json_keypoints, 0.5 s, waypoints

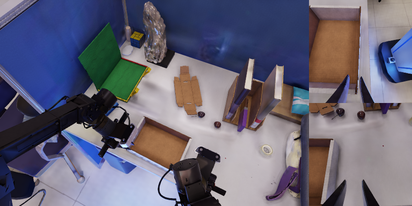R 345 -179 89, 65 -15 -75, -22 -98 0, 26. L 368 67 73, -13 -67 -73, -98 20 -1, 19. Camera 166 -77 747, 50 13 -86, 24 -97 0
{"right": {"points": [267.1, -161.2, 178.4, 350.0, -156.2, 88.8, 339.9, -201.1, 88.8]}, "left": {"points": [383.8, 146.5, 161.2, 349.1, 70.5, 72.9, 387.4, 62.6, 73.4]}}

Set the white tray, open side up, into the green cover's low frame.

{"right": {"points": [266.9, -161.2, 178.4, 350.1, -156.1, 89.0, 339.8, -201.2, 88.9]}, "left": {"points": [382.7, 146.6, 158.7, 344.5, 69.1, 73.0, 383.9, 60.4, 72.8]}}
